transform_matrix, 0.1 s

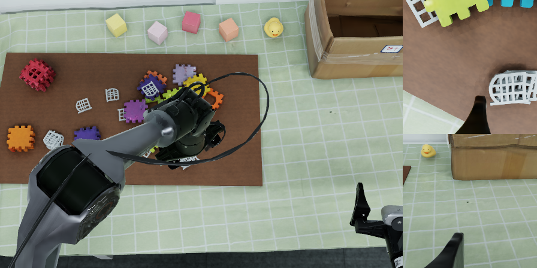R 171 -313 179, 92 -8 -39, -6 -100 5, 100. L 290 43 49, -2 2 -100, 50 -87 -3, 64. Camera -3 24 971, 34 -1 -94, -2 -100 0
right matrix: 0.396 -0.063 0.916 0.171 0.022 -0.997 -0.078 -0.313 0.918 0.051 -0.393 0.179; gripper: 0.100
left matrix: 0.867 0.497 -0.021 0.290 0.498 -0.867 0.024 0.043 -0.007 -0.031 -0.999 0.049; gripper: 0.064

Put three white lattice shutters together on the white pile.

left matrix: 0.871 0.491 -0.016 0.287 0.491 -0.871 0.010 0.042 -0.009 -0.017 -1.000 0.018
